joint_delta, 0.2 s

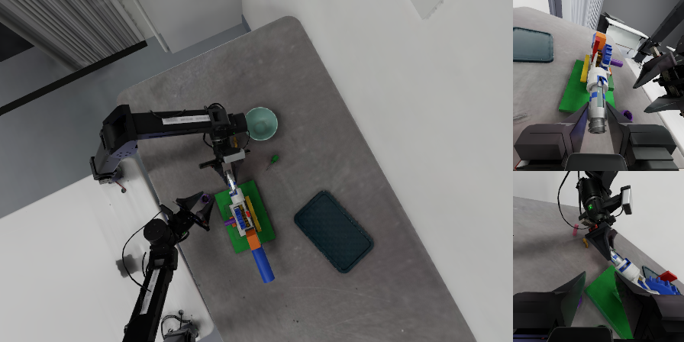R joints 68 102 46 28 40 -8, 270 61 107, 86 36 -37, 50 -75 43, 49. L joints -11 127 96 -65 63 80, 365 78 90, -25 -85 -47, -95 11 29, 26. Camera 413 -17 936, 5 10 -99, 88 -47 0

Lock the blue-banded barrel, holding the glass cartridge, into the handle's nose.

R500500500500500500501 L496440413634489500474
